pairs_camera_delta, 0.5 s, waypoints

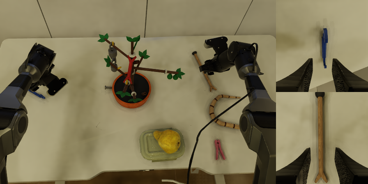R 279 -89 981, -14 14 98, 96 -24 17, 39. L -370 -23 922, -43 37 83, -52 65 -56, 31. Camera 855, 3 -50 -86

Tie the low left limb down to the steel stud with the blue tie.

R: position x=+0 y=+0 z=+0 grip=+1 | L: position x=-22 y=+25 z=+41 rotation rx=+0.6 ry=-0.9 rz=-1.7 grip=-9
